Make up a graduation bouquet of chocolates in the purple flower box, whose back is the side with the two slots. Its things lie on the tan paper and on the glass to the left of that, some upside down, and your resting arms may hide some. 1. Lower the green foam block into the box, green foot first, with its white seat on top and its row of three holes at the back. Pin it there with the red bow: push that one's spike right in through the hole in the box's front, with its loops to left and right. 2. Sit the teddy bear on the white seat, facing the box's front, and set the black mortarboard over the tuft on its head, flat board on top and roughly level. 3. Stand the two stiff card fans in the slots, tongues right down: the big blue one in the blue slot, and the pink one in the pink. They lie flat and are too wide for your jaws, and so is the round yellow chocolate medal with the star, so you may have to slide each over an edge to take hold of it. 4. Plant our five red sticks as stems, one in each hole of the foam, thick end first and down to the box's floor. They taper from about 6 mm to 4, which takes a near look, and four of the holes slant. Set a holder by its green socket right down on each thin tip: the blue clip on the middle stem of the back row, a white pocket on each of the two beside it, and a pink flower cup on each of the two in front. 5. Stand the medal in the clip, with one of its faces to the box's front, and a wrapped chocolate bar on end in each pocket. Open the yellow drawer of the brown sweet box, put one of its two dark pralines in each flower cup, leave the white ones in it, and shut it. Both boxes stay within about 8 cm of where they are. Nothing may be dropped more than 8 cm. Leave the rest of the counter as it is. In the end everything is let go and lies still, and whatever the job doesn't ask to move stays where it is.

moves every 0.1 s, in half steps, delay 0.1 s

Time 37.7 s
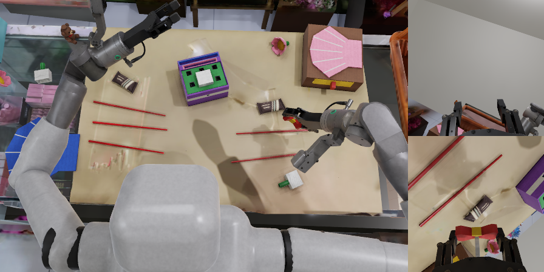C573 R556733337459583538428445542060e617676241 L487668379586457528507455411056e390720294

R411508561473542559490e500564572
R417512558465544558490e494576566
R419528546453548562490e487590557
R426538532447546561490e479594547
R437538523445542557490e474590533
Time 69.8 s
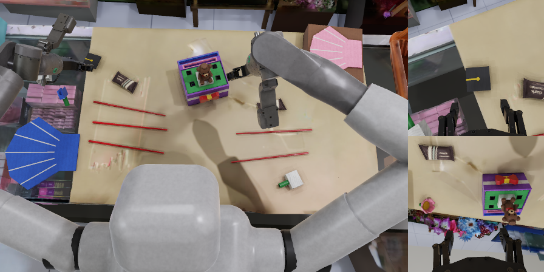C573 R527702354493593536403503475071e592636281 L406746388516586548594501467066e371670284

L507528514
L505528512
L505530512
L505530514
L505530512
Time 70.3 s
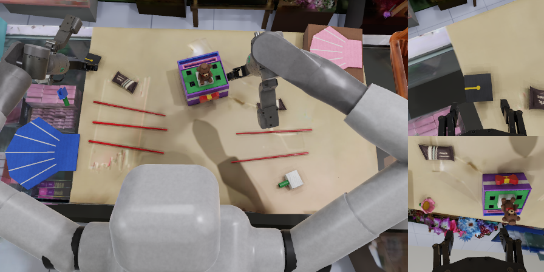C573 R527702354493593536403503475071e592636281 L407752392516586548594501467066e373670288

L503524510
L503524510
L505524510
L504516504498498498485
L500506500498498498485
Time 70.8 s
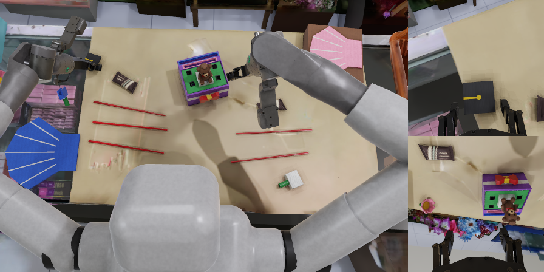C573 R527702354493593536403503475071e592636281 L408757395517586548594500467062e375672292

L498500500500500500474
L500500500500500500482
L500500500500500500488
L502500500500500500488
L500500500500500500488
L500480502
L498460502
